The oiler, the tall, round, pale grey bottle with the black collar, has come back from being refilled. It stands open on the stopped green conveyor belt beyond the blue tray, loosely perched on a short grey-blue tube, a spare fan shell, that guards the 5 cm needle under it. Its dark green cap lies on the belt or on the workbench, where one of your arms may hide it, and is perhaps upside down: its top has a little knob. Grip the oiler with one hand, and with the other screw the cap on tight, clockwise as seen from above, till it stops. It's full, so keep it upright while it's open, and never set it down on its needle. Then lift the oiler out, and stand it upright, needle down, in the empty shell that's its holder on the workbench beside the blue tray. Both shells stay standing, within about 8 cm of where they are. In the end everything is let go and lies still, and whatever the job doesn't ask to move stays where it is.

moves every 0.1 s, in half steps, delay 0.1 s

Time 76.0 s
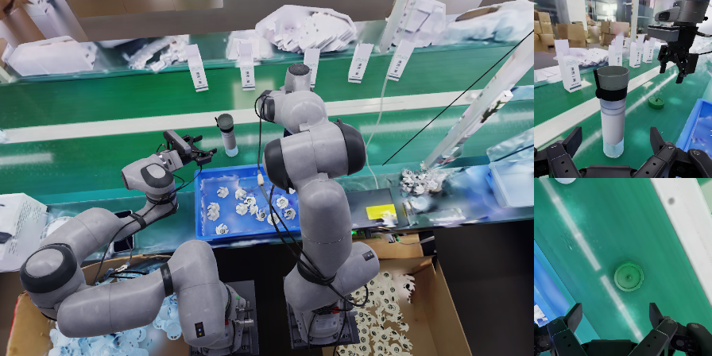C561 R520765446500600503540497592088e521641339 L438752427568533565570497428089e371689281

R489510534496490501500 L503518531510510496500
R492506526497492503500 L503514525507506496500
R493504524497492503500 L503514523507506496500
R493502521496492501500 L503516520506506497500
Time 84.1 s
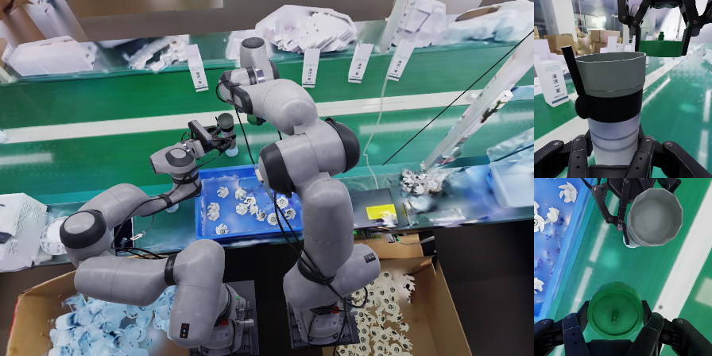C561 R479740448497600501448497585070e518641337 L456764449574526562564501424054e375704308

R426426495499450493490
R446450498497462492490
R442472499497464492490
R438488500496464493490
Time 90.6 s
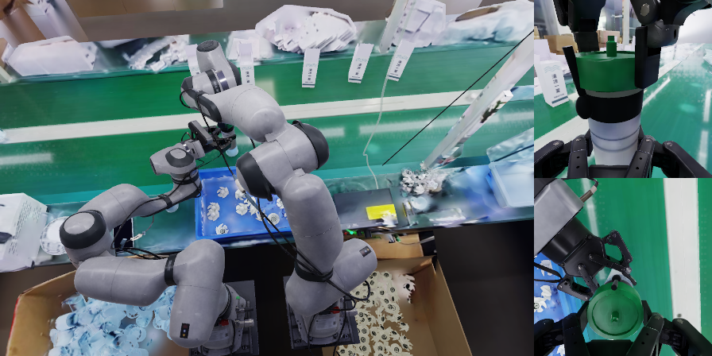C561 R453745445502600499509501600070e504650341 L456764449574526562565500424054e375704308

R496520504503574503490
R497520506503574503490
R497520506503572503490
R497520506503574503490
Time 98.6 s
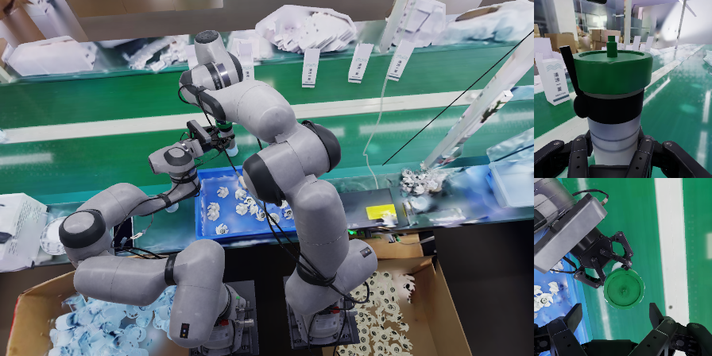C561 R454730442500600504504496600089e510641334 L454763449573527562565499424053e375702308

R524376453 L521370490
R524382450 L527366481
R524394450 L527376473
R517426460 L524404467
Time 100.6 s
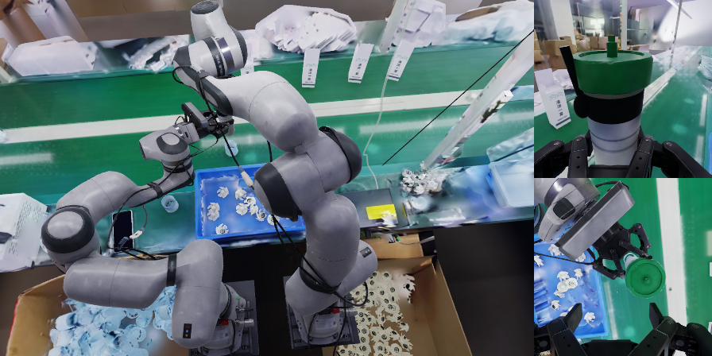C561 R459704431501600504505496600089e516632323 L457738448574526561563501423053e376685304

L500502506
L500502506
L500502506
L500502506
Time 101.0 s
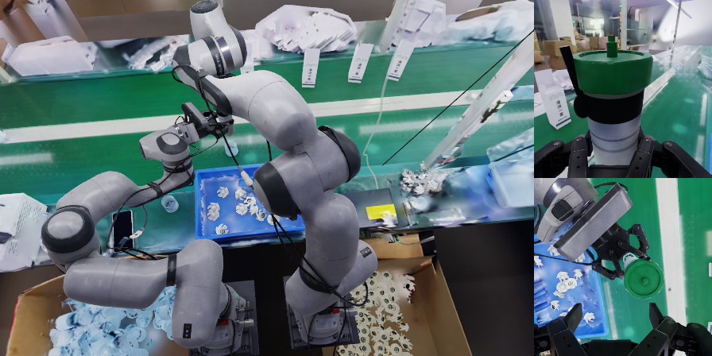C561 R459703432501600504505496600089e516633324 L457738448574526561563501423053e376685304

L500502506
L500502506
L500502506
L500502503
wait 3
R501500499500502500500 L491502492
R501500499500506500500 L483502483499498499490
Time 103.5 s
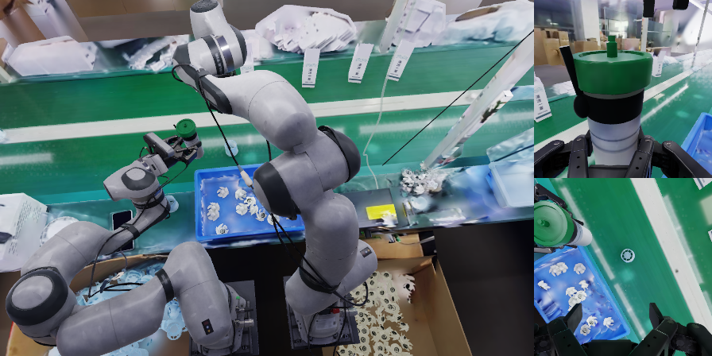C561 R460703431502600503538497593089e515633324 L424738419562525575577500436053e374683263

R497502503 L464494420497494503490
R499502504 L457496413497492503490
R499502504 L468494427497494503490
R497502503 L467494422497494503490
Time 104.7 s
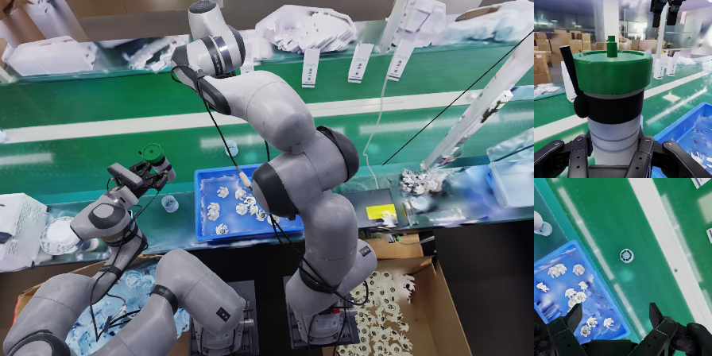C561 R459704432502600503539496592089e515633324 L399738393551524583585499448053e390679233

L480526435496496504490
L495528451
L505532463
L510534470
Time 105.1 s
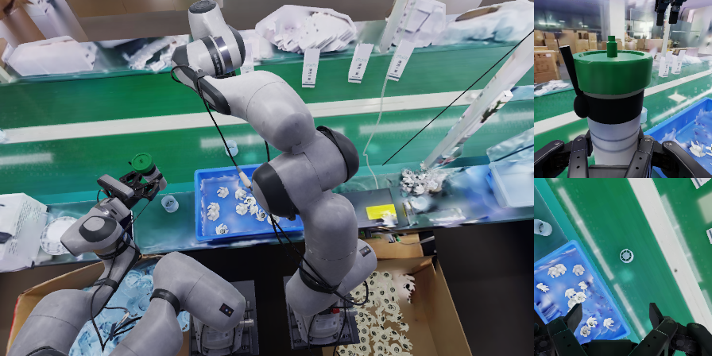C561 R459704432502600504539496592089e515633324 L393740386548524584587500451053e394678227

L511534474
L510532476
L507528476
L507522479
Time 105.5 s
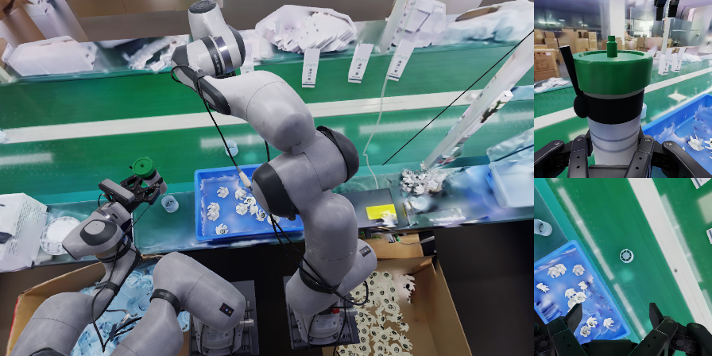C561 R459704432502600504539496592089e515633324 L393743384548525584587500451053e394679227

L506522480
L506522480
L507522482
L507516484
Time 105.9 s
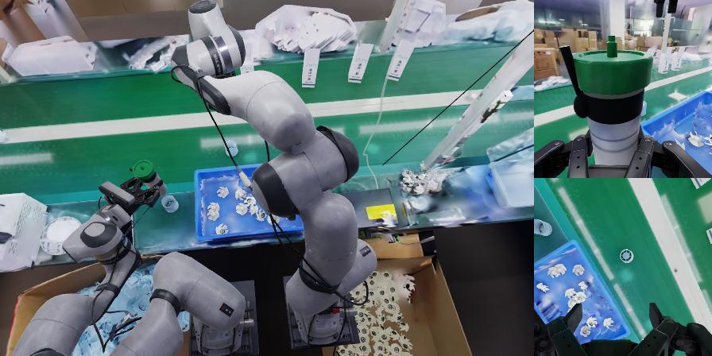C561 R459704432502600504539496592089e515633324 L393746383548525584587500451053e394679227

L510512487
L511508489
L511508489
L511508489
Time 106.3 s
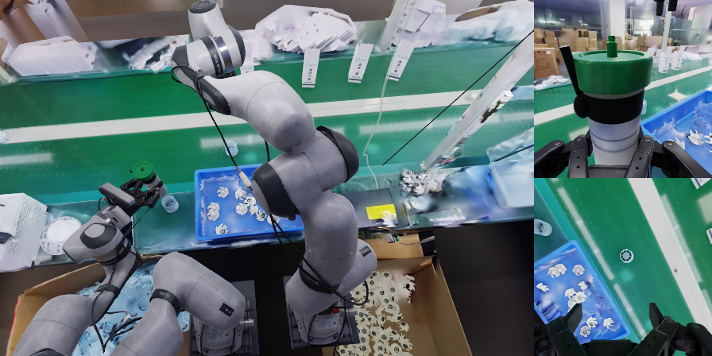C561 R459704432502600504539496592089e515633324 L393747383548525584587500450053e394679226

L510506490
L507502493
L506500494
L504498496
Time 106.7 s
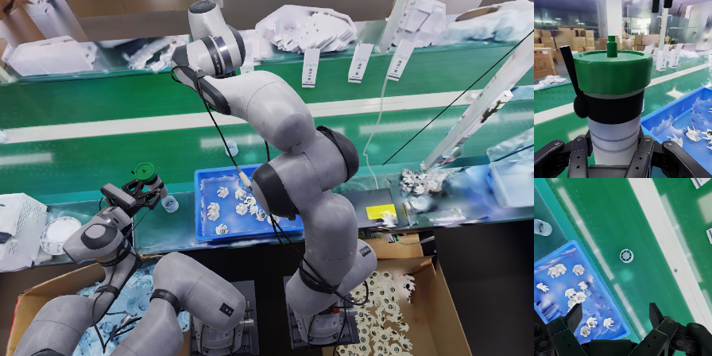C561 R459704432502600504539496592089e515633324 L393748382549526583586501449053e395679226

L504498496
L503498497
L504498499
hold
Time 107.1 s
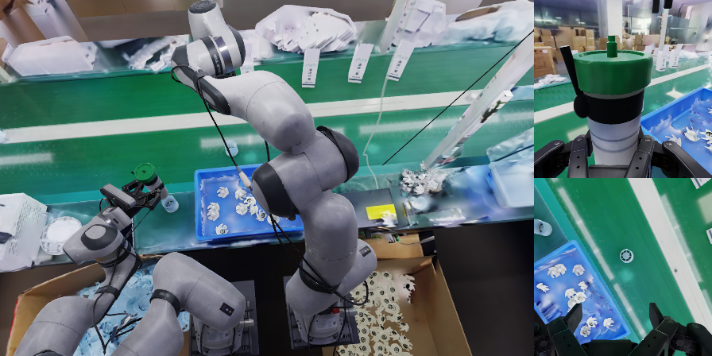C561 R459704432502600504539496592089e515633324 L394748381549526583586500449053e395679226

hold
hold
hold
hold
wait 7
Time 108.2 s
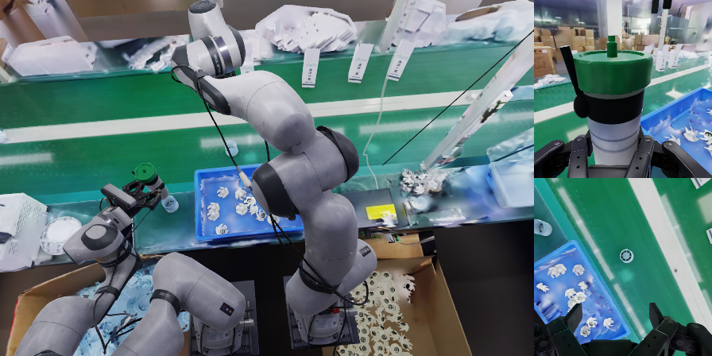C561 R459704432502600504539496592089e515633324 L394747381549526583586500449053e395679226

L500504500
L503506500
L507514501
L510524501
L507544501
L504558501
L503554506
L501550510
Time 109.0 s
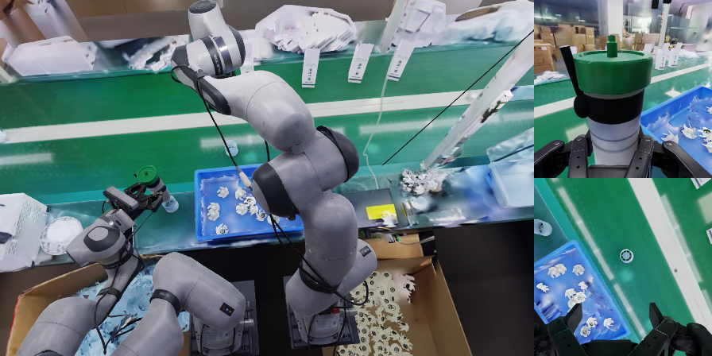C561 R459704432502600504539496592089e515633324 L395752380549527583586498449053e395680226

L500544514
L499542516
L496538516
L494534517
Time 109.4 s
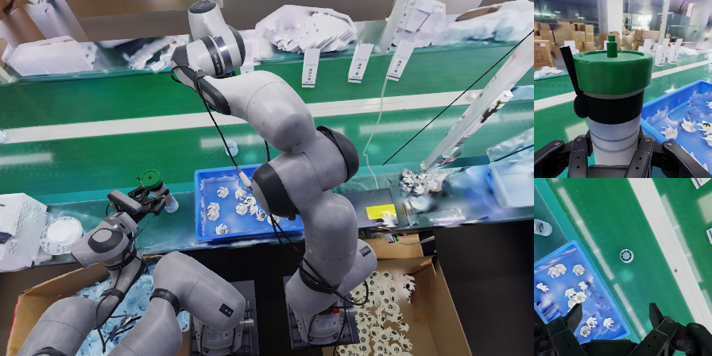C561 R459704432502600504539496592089e515633324 L396757379549528582586498449053e393681227

L494532517506500500490
L494530517506498500490
L494532517507498501490
L494528517507500501490
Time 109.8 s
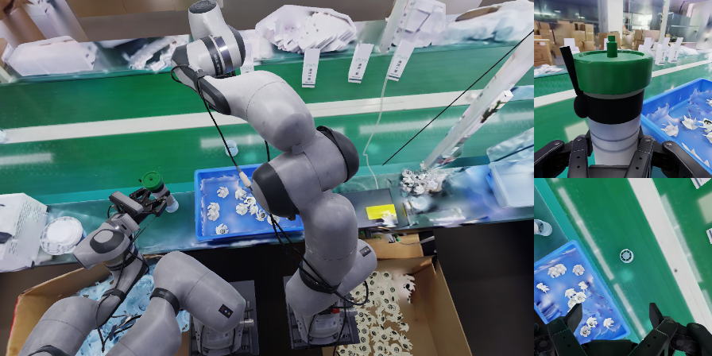C561 R459704432502600504539496592089e515633324 L396760380549528582586498450053e392683227

L496522516507500501490
L494518517
L496516516
L496516516
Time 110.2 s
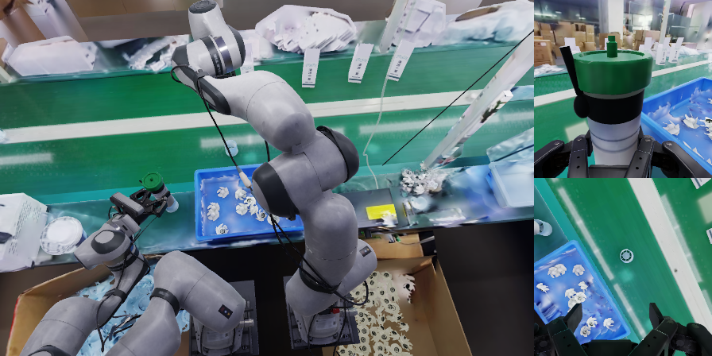C561 R459704432502600504539496592089e515633324 L396761380549528583586498450053e392684228

L497516514
L497512514
L497508511
L499502507
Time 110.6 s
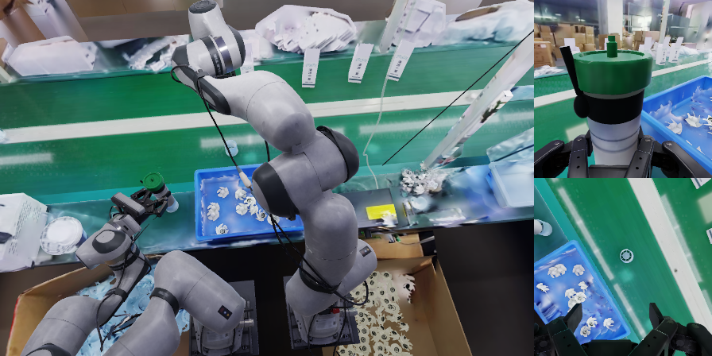C561 R459704432502600504539496592089e515633324 L396763381549526583586499449053e390686228

hold
hold
L499498496
L500498494
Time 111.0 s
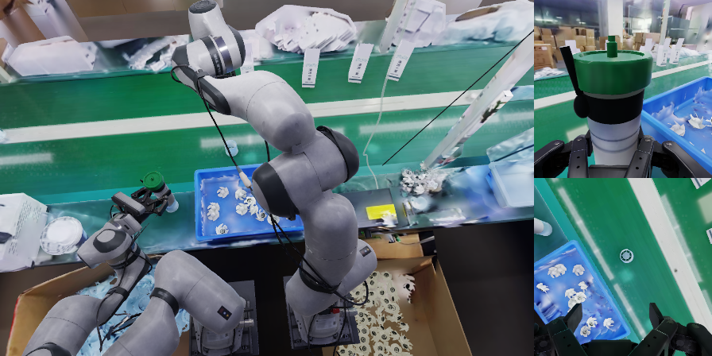C561 R459704432502600504539496592089e515633324 L395763382549525584586500450053e390688229

L500498494
L500498494
L500498494
L500498494
L500498494
L500498494
L501498496
L503498497
L504498499
L506498500
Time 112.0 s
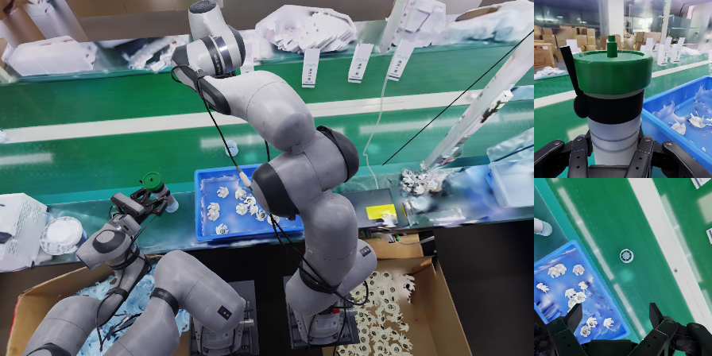C561 R459704432502600504539496592089e515633324 L395763382548526584587500450053e390688229

L506496500
L506496500
hold
hold
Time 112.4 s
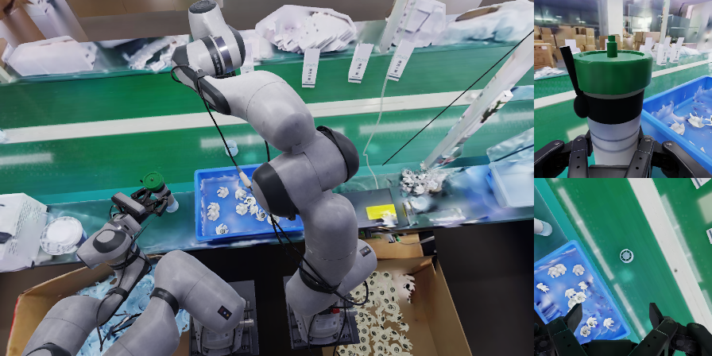C561 R459704432502600504539496592089e515633324 L395763382549526583586500449053e390687229

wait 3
L500504500
L499510501
L499510501
L499512501
L499512501
L499512501
L499512501499500499537
L499512501499500499537
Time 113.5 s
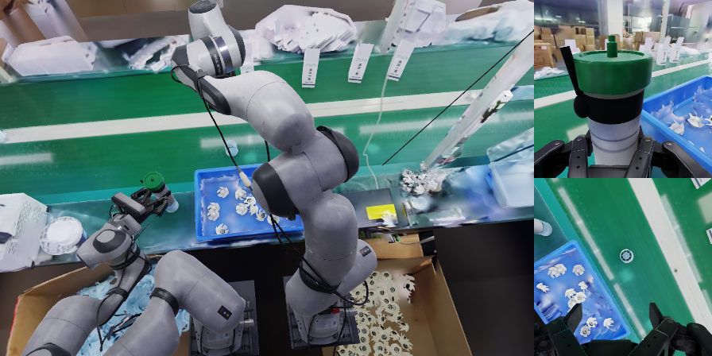C561 R459704432502600504539496592089e515633324 L395763382549526583586500449053e390687229

L499512501500500500537
L499512501500500500528
L493508493500500500518
L487504485500500500509
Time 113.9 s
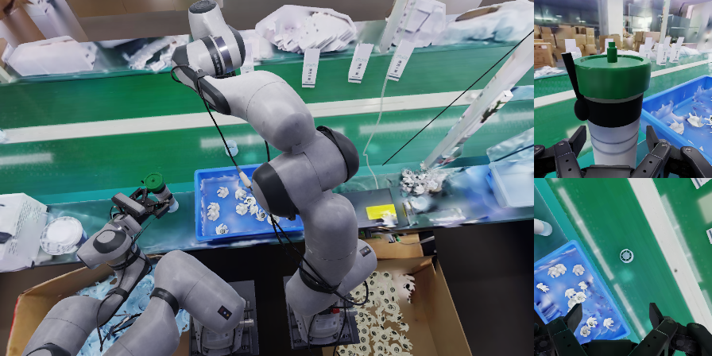C561 R459704432502600504539496592089e515633324 L395764381549526583586499450085e390687228

L473490462
L463478438
L464476437
L460454424
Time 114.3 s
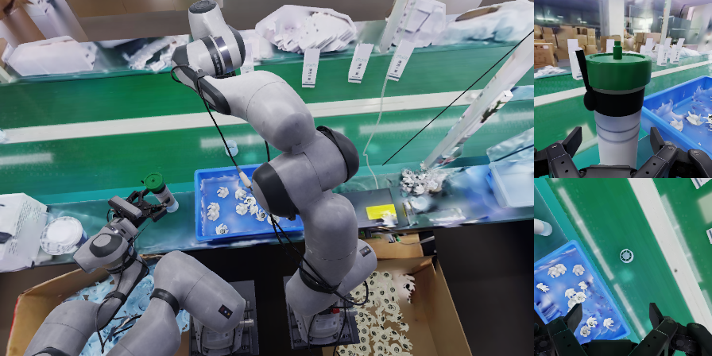C561 R459704432502600504539496592089e515633324 L392763378548525584587499450089e393686226

L460434421
L467432431
L474440441496504501500
L488464463494504500500
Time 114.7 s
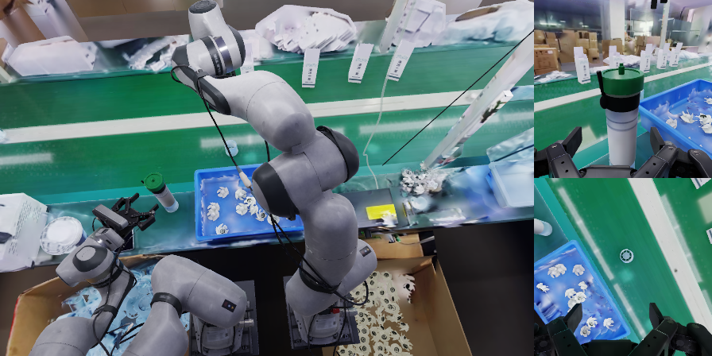C561 R459704432502600503539496592089e515633324 L385754366548524585587501451089e402680219

L501480482494504500500
L506490494
L507492499
L507492499
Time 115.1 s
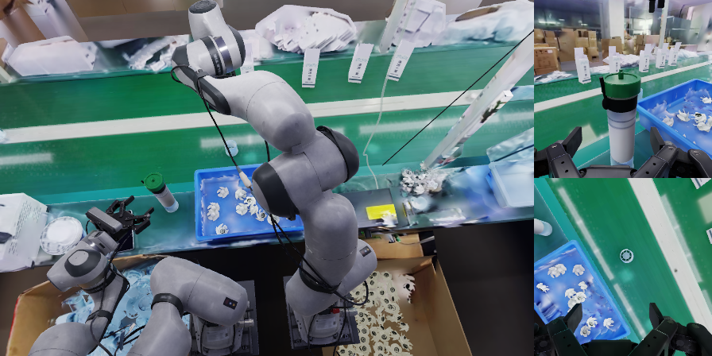C561 R459704432502600503539496592089e515633324 L384752364548525584587501450089e405677218

L507492499
L506494497
L503496497
hold
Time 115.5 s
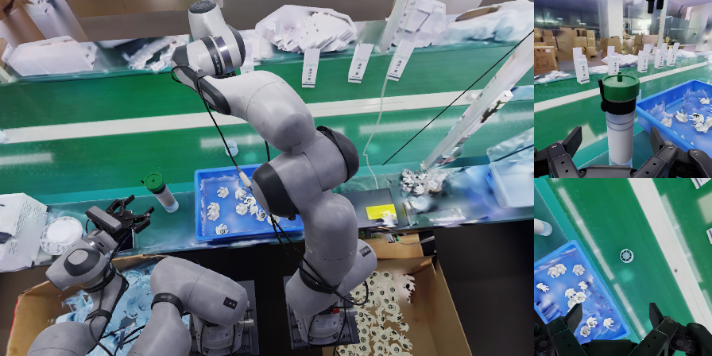C561 R459704432502600503539496592089e515633324 L385751364549526583586500449089e405676218

hold
hold
hold
hold
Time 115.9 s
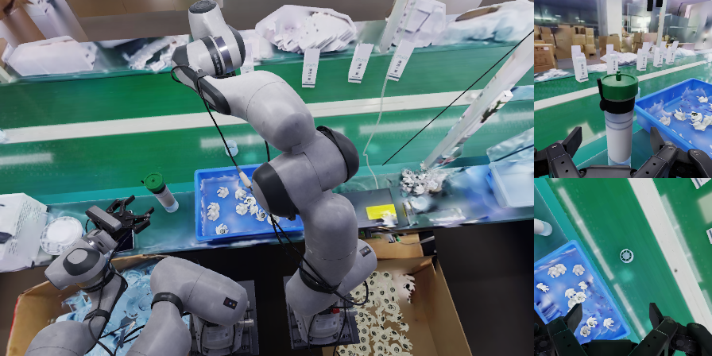C561 R459704432502600503539496592089e515633324 L385752364549527583586499449089e405675219

hold
hold
hold
hold
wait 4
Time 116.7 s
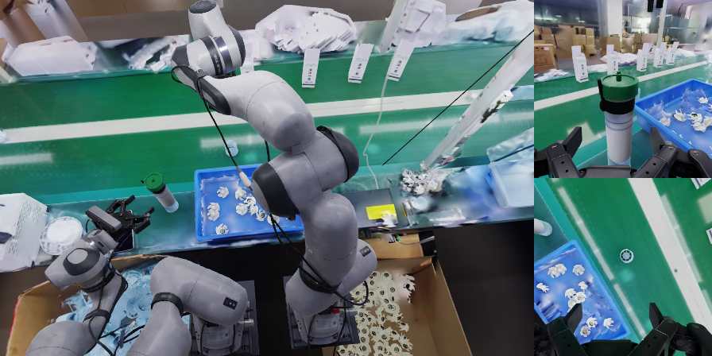C561 R459704432502600503539496592089e515633324 L385751364549527583586499449089e405675219

hold
hold
hold
hold
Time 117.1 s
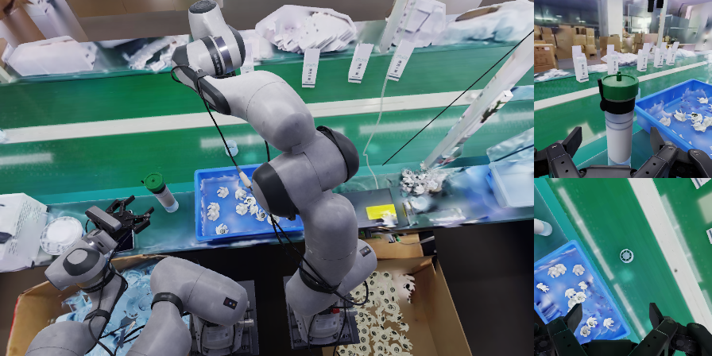C561 R459704432502600503539496592089e515633324 L385751364549527583586499449089e405675219

done
